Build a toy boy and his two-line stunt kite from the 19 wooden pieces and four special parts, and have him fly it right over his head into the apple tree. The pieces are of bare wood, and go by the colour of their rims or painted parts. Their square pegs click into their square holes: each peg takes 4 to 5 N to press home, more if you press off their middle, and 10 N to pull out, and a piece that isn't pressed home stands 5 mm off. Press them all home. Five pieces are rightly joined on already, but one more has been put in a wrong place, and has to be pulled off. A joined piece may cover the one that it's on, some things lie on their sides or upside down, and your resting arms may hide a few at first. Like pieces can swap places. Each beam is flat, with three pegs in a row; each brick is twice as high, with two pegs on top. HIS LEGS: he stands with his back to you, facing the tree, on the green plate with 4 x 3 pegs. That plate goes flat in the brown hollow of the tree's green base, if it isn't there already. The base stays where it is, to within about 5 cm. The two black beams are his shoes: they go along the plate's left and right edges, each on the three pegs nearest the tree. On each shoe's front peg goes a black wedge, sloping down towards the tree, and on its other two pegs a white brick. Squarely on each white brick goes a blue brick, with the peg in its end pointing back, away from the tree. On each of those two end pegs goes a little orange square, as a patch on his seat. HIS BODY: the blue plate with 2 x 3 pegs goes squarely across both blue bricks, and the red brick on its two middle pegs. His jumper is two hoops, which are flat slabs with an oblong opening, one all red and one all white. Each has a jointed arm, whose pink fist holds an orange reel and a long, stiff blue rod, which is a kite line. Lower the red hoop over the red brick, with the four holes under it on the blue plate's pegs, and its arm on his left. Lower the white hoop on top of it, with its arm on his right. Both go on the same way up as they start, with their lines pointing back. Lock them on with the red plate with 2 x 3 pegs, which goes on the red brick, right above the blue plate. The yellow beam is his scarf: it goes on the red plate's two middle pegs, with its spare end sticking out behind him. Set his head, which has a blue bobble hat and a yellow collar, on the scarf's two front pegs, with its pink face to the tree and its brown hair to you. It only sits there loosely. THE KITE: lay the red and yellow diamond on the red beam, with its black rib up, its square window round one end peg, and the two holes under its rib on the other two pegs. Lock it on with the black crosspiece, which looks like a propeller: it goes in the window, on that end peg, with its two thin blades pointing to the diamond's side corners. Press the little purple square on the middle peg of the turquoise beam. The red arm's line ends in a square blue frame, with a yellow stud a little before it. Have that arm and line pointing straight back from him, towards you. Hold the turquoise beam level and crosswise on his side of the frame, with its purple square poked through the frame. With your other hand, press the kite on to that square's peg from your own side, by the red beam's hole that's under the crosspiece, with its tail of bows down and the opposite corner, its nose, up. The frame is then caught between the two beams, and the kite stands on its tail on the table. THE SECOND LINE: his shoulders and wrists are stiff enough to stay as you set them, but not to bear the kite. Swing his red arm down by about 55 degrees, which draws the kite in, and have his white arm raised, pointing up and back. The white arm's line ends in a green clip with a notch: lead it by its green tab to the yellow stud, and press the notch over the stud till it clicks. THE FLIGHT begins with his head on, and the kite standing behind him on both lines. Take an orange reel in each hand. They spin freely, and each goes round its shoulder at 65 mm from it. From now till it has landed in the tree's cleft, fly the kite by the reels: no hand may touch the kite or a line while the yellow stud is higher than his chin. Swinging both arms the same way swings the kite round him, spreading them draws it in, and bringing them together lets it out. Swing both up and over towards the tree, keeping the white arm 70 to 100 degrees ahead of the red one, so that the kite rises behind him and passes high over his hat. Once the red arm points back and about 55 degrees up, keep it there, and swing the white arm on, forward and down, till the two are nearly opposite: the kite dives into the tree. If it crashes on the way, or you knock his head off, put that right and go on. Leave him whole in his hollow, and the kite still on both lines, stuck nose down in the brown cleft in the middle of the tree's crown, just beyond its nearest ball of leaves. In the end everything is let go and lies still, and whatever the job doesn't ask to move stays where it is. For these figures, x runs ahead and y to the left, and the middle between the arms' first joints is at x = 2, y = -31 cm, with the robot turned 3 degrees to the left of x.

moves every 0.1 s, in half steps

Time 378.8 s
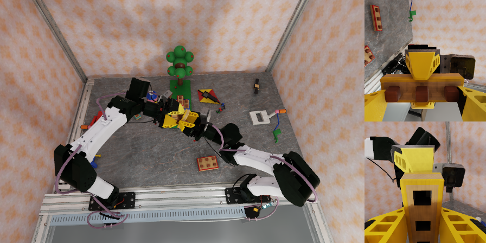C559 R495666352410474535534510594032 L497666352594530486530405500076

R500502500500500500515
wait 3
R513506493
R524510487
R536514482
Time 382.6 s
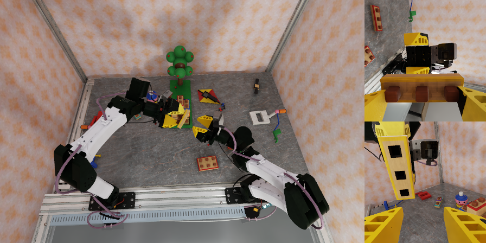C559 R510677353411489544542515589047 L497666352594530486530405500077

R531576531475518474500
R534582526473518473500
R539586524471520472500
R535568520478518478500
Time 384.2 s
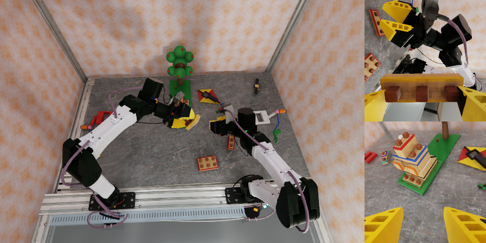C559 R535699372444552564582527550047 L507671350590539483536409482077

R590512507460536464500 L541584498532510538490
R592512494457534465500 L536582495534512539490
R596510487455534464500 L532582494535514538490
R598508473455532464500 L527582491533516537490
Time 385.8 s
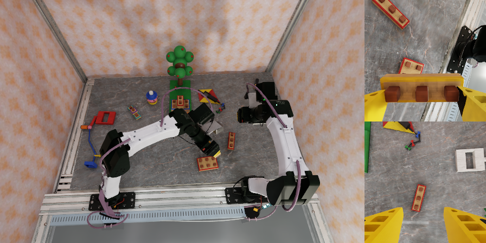C559 R567687368495589545600503506047 L529702337553584489544462418077

R514514476486502493500 L490562484530528538490
R514514476487502494500 L488560483530528538490
R514514476487502494500 L487560482530530539490
R513514478487502494500 L484558483530530539490
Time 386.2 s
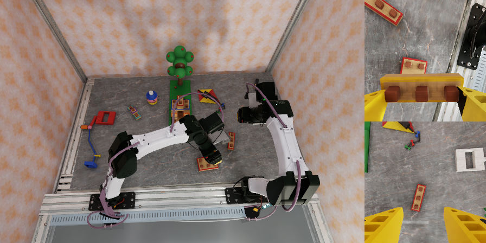C559 R568687367495589545600503506047 L532708332542591494533479408077

R513514478487502494500 L483556485530530539490
R514514476487502494500 L479554485530530539490
R514514476487502494500 L474556489525524535490
R514514476487502494500 L470558494520518532490
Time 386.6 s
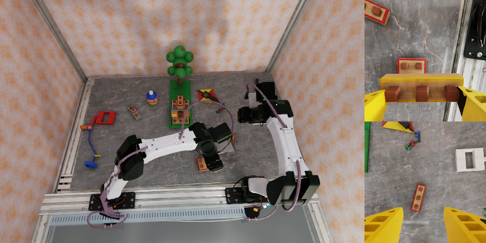C559 R568687367495589545600503506047 L534713328532595500519493402077

R514514476487502494500 L468548502513510527490
R513514478487502494500 L465554507510504525490
R512514479489502495500 L463558506506502523490
R510510485491502496500 L464562505504500524490
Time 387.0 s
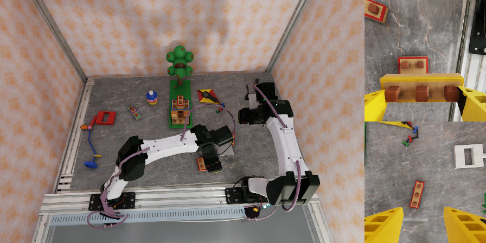C559 R568687366497590543600501505047 L533716328529596502516498401077

R508508488493502496500 L470558503503500521490
R507508490495500497500 L475552505503498517490
R506508492495500497500 L475554505504498515490
R506508492 L476556504504498515490
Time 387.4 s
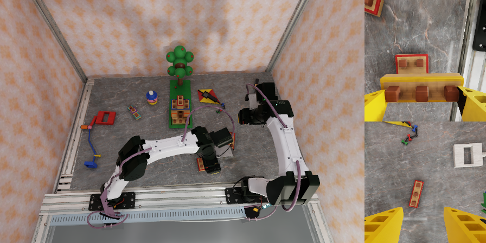C559 R569687366497591542600501505047 L532719328527596502516497401077

R504506491 L478552505504498515490
R504506491 L479542505504498513490
R504508491 L479538505504498513490
R504506491 L478538505504498515490
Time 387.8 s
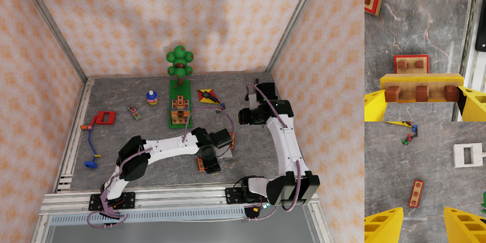C559 R569688366497591542600501505047 L532720328528596502516498401077

R504506491 L476536504504500515490
R504506491 L476536504504500515490
R504506491 L476536504504498515490
R504506491 L476536504503498517490
R504506493 L474536503503498517490
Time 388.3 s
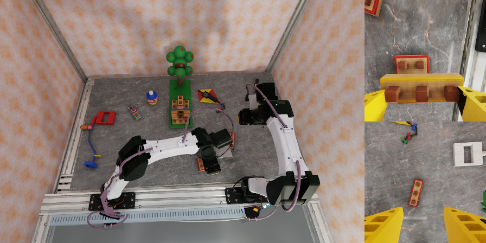C559 R569688365497591541600500505047 L532720328528596502515498401077

R504506496 L474536503503498517490
R504504497 L474536503503498517490
R503504499 L474536503503498517490
L474536503503498517490
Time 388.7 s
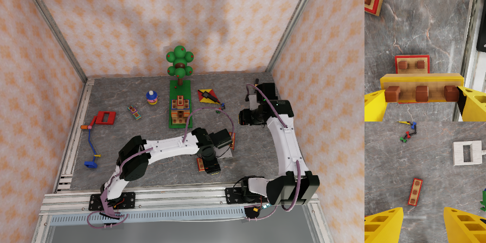C559 R569688365498591541600500505047 L532721328527596503516499401077

L474534503502498514490
L478524500501500512490
L487512500501500507490
L493502501
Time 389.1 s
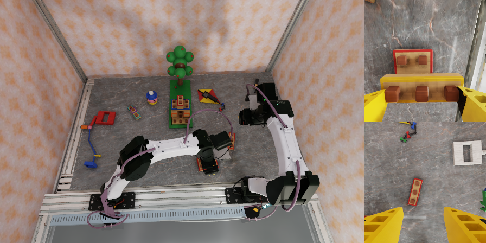C559 R569688365498591541600500505047 L530725329523597504516500401077

L494502499
L494502499
L494502499
L494502499
L494502499
L494502499
L495502497
L495502497
L496502498
hold
L496500498
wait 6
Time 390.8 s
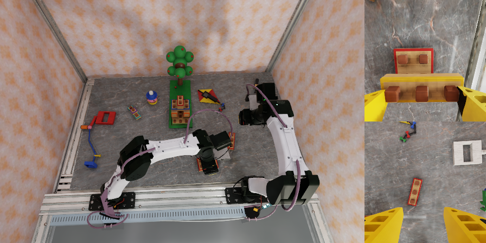C559 R569688365498591541600500505047 L529725329522597504516501401077

hold
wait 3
L501506498
L499516497
L499522497
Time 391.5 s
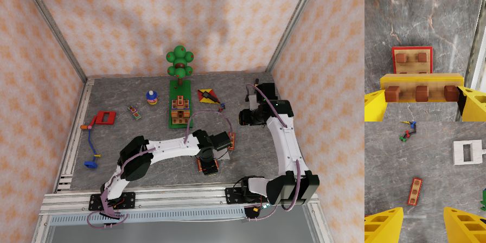C559 R569688365498591540600500505047 L528726328520598503516500401077

L498520499
L507508504
L513502506504500493490
L513502506504500493490
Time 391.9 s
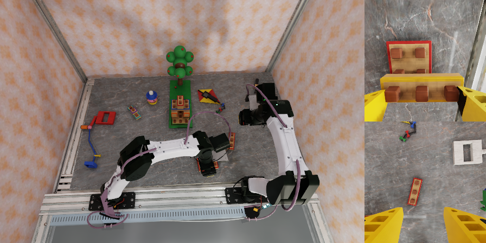C559 R569688365498591540600500505047 L527728327518598503516500401077

L513502506503500495490
L513500504501500494490
L513498504501500494490
L513498504501500494490
L513498504501500494490
L513498504501500494490
L513498504501500494490
L513498504501500494490
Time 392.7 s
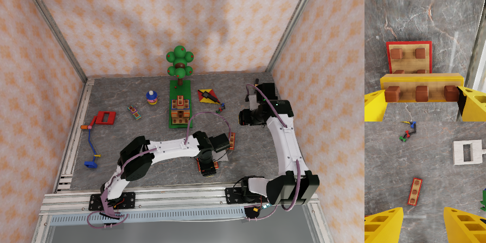C559 R569688365498591540600500505047 L527728328519598503516500401077

L511498505503500495490
L509498504
L505498503
hold
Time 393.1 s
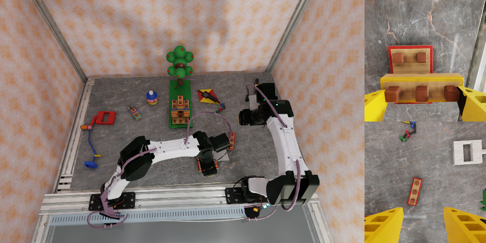C559 R569688365498591540600500505047 L528728328521598504516501401077

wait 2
L504500502
L505502503501500498490
L505502503
L504500502
hold
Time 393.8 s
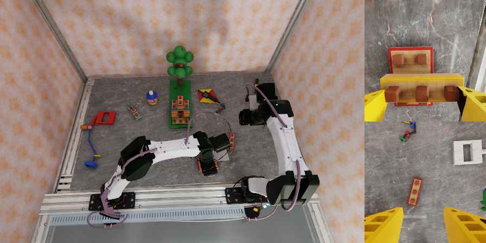C559 R569688365498591540600500505047 L529728328521598504516501401077

hold
hold
hold
L502500501
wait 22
L500504500
L497508501
L498512499
L496516500
L494516499
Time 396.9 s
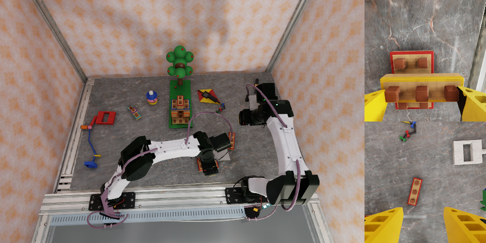C559 R569688365498591540600500505047 L530728329523597505516501401077

L490518497
L488518496
L487518496
L487518496
L487518496
L487518496
L487518496
L487518496
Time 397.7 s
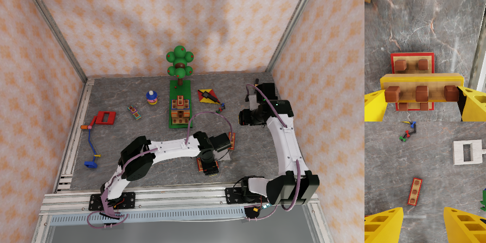C559 R569688365498591540600500505047 L531728329523597505516501401077

L487516496
L488516496
L488516496
L488516496
L488516496
L488514496
L488514496
L488514496
L488514496
L488514496
L488512496
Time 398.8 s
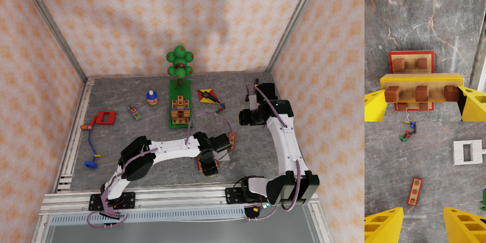C559 R569688365498591540600500505047 L530729329523597505516501401077

L492510498
L492510498
L492510498
L492510498
L492508498
L492510498
L492510498
L492510498
L492508498
L492508498
L490486497
L490464497
L490442497
L493420496498498504490
L498432499
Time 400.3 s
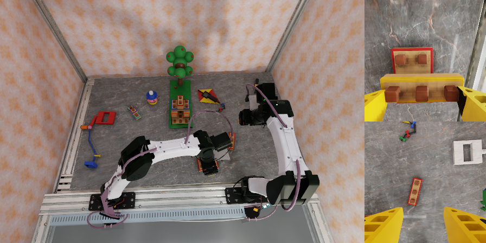C559 R569688365498591540600500505047 L530725329521598504515501401077

L498456499
L490482497
L490490497
L493496496
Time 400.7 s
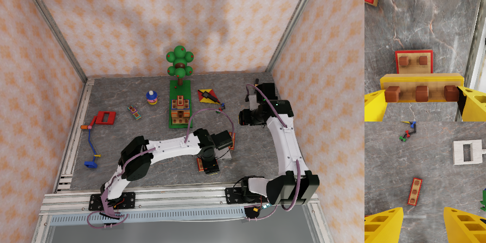C559 R569688365498591540600500505047 L530723329522598504515501401077

L493500496
L491498496
L496492498
L500488500
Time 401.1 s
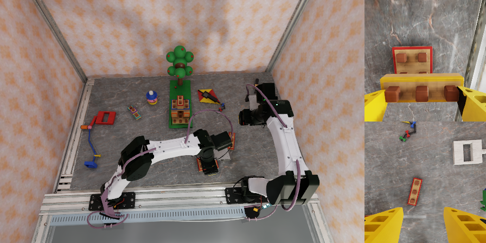C559 R569688365498591540600500505047 L529725328520598504516501401077

L500488500
L500486500
L500486500
L500486500
L500486500
L500486500
L500488500
L500488500
L500488500
L500488500
L500488500
L500488500
L500488500
L500488500
L500488500
L502488501
L502488501
L502488501
L502488501
L502488501
L502488501
L502488501
L502488501
L502488501
L502488501
L504488502
L504490502
L504490502
L502492501
L502492501
L502492501
L502492501
L502492501
L502492501
L502492501
L502492501
L502492501
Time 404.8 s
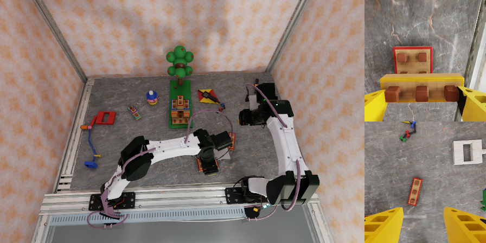C559 R569688365498591540600500505047 L529724328520598504516501401077

L502494501
L502496501
L502496501
L502496501
L502500501
L500504500
L500510500
L500514500
L498516499
L498522499
L496524498
L496528498
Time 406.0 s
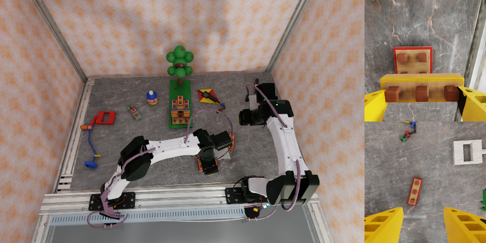C559 R569688365498591540600500505047 L529724328520598504516501401077

L498526499
L500522500
L502518501
L500518500
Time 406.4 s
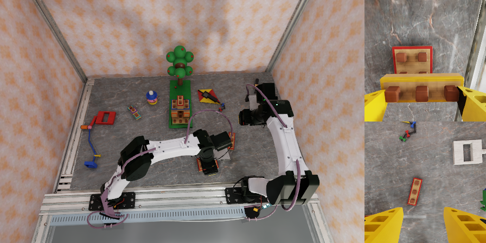C559 R569688365498591540600500505047 L529725328520598504516501401077

L500520500
L500520500
L498520499
L498520499
L498520499
L500518500
L498518499
L500518500
L498518499
L498518499
L500518500
L498518499
L498518499
L500518500
L500518500
L498518499
L498518499
L498518499
L500518500
L498518499
L500516500
L500514500
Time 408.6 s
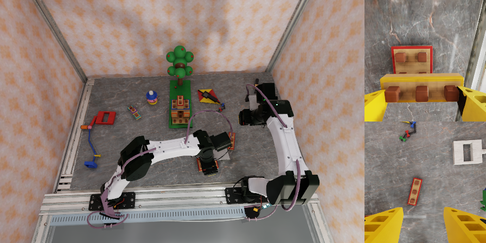C559 R569688365498591540600500505047 L529726328520598504516501401077

L500512500
L500512500
L500514500
L500514500
L500512500
L498514499
L498514499
L498514499
L500512500
L500512500
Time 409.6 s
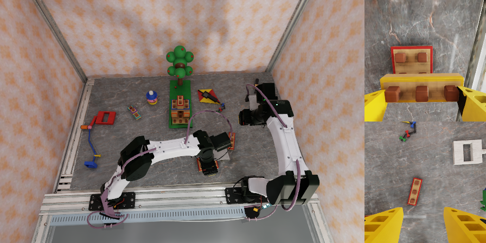C559 R569688365498591540600500505047 L529726328520598504516501401077

L500510500
L500508500
L500514500
L500518500
L500518500
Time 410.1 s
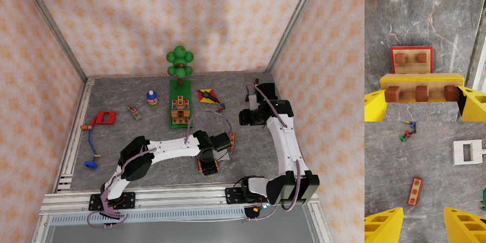C559 R569688365498591540600500505047 L529727328521598504516501401077

L500514500
L502512501
L502512501
L500512500
L500512500
L500512500
L500512500
L500512500
L500512500
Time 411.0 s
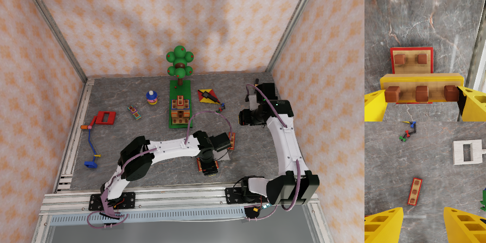C559 R569688365498591540600500505047 L529727328521598504516501401077

L498512499
L498512499
L498510499
L500508500
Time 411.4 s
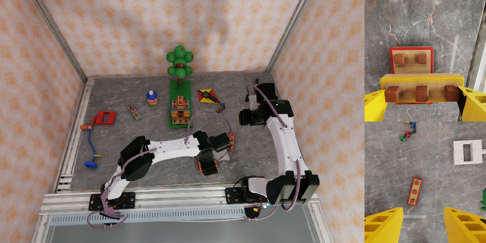C559 R569688365498591540600500505047 L529727328521598504516501401077

L500508500
L500508500
L500508500
L500508500
L500508500
L498508499
L498508499
L498508499
L498506499
L498506499
L498506499
L498506499
L498506499
L498506499
L500504500
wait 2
L500508500500502500490
L500512500
L500516500
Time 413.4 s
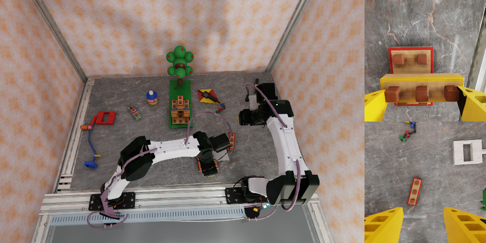C559 R569688365498591540600500505047 L529728328521598504516501401077

L500516500
L502512501
L502510501
L500508500
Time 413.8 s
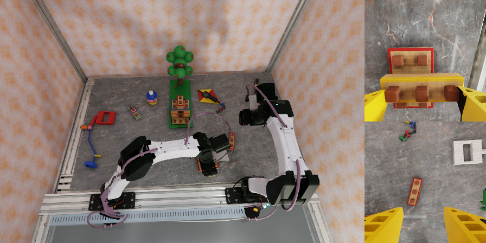C559 R569688365498591540600500505047 L529729328522598504516501401077

L500508500
L498508499
L498508499
L498508499
L500508500
L500508500
L500506500
L500506500
L500506500
L500506500
L500510500
L500514500
L500516500
L500520500498502504490
L496534498496504507490
L493550496495504511490
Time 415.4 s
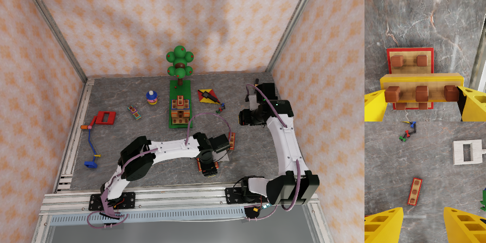C559 R569688365498591540600500505047 L529730328522598504516501401077

L487564494494504513490
L484574492492502516490
L479588489491504518490
L473602487489504521490
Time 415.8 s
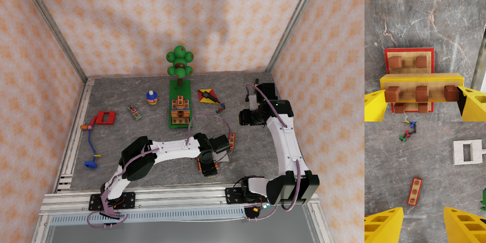C559 R569688365498591540600500505047 L529732328521598504516501401077

L473598487489504521490
L473594487489502521490
L480568490492502516490
L487544494495502511490
L493528496496502507490
L496512500498502504490
L496514500
L496514500
L496514498
L496514498
L496514498
L496514500
L496514500
L496514500
L496514498
L496514498
L496514498
L496514498
L496514498
L498506499499502502517
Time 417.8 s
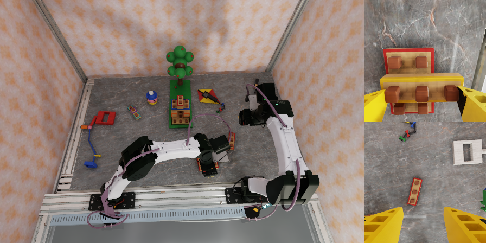C559 R569688365498591540600500505047 L529732328521598504516501401077

L500500500500500500517
L500500500500500500515
hold
R492522503489506504514 L502468501502498496500
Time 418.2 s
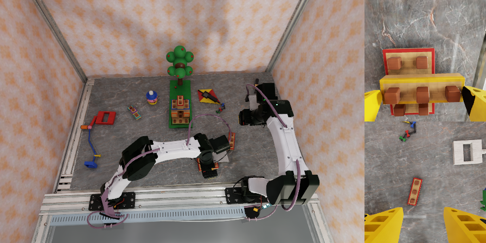C559 R569689365498592540600500505051 L529732328521598504515501401091

R487546504481510506514 L504438502502498492500
R483560507476514508508 L504416502503498490500
R477576502470516507500 L505398507504498487500
R471584499468518506500 L503386508504496484500
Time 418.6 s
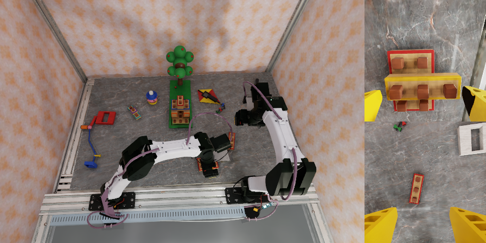C559 R568697366498596528600503498061 L530729329521598504515501401091

R474568498475516505500 L499394506504496484500
R476570495474520503500 L501392521504494475500
R476572495472522502500 L506392537504490464500
R478564496478518500500 L508400538504490464500
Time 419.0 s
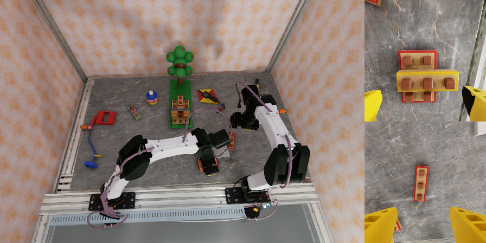C559 R564708365497599513599504490061 L530723331526596505517501401091

R480574490476518499500 L513414549504488455500
R480576486475518496500 L523432556505490449500
R484580488479516496500 L532450570509490442500
R487580489486512497500 L543456584512488435500
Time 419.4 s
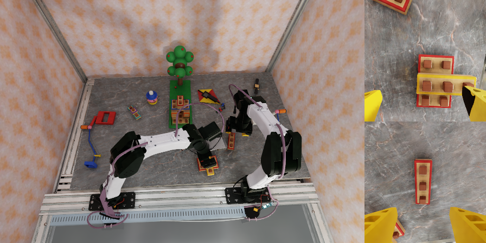C559 R562720363498600501598502482061 L529724340538592507524498403091

R494552495495508497500 L547450590517490430500
R496526500 L548438593520492425500
R494512504 L541422592525492423500
R495510497 L535412591528494420500
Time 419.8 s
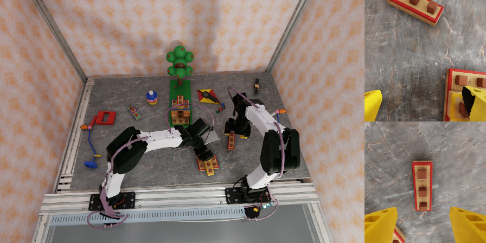C559 R562723364498600501598502479061 L529731351557581513529495405092

R496510494 L520412581531494428500
R496510491 L514414572530496435500
R496510491 L508416560529498445500
R496510491 L516408544526500453500
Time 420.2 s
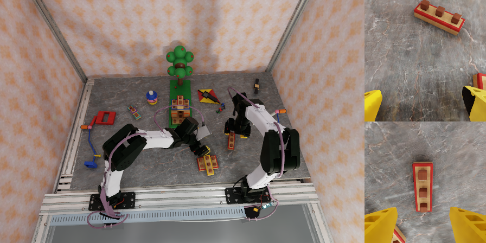C559 R562723364498600501598502479061 L527733359569569520533495406092

R496510491 L518404536524502456500
R496510491 L514408529522502460500
R496510491 L506416528521502463500
R497510492 L502418528521500466500
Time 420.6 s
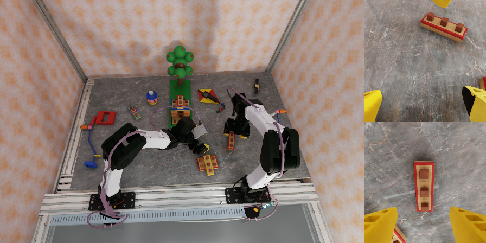C559 R561724363499600501598501479061 L526732363576560524533496406092

R501508494 L505418527521500466500
R502504496 L504418524521500468500
L504418524521502468500
L505420522519502471500
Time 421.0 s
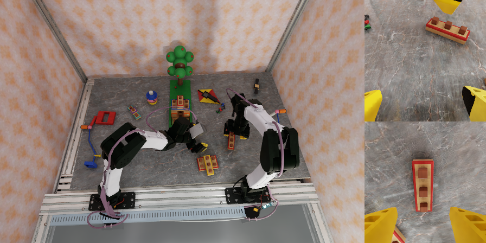C559 R561725363499600500598500479061 L524732365579555526533497406092

L508422520517502475500
L513424515515502479500
L513428511514502480500
L511430510512502479500
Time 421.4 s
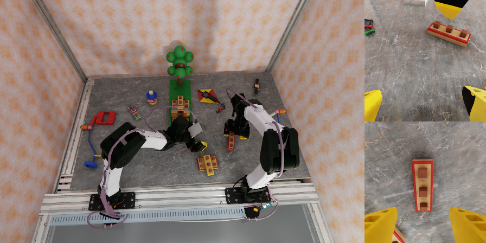C559 R561725363500600500598500479061 L524731366581553527533498406092

L511430510512502481500
L511432510512502481500
L509434509512500481500
L509434509512500481500
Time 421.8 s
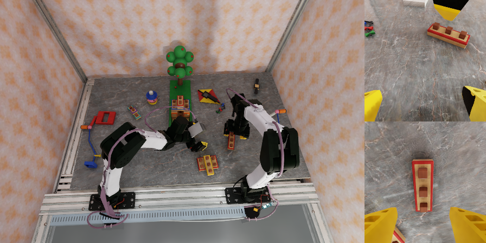C559 R561725363500600500598500479061 L524730366581552527533498405092

L508434511511500483500
L508434511511500483500
L510432512511500483500
L510434512511500483500
L510434512511500483500
L510434512511500483500
L500500500500500500500
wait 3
L504470504504500493500
L507446508509500487500
L507444508509500487500
L510426512512500481500
L512412513513500478500
L513400513515502474500
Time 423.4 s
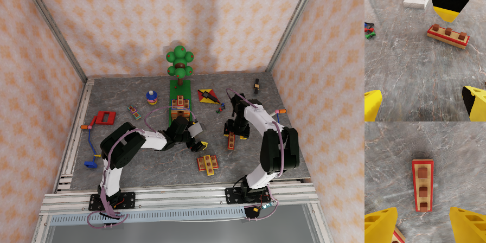C559 R561725363500600500598500479061 L525729366582551527532499405092

L513396515515502474500
L511406514514500476500
L510420512512500479500
L509428509511500483500
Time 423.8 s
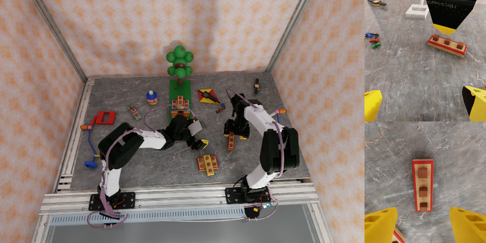C559 R561725363500600500598500479061 L525725366584547528532500405092

L507432508510500485500
L505442507507500486500
L506448505506500487500
L504454504505500489500
L504460504504500491500
L503466504504498493500
L503472504504498493500
L501474503503498495500
L501474503503498495500
L501474503503498495500
L501474503503498495500
L503472504503498495500
L501474503503498495500
L501474503503500495500
L501474503503500495500
L501474503503500495500
L501474503503498495500
L501474503503498495500
L501476503503500495500
L501478503
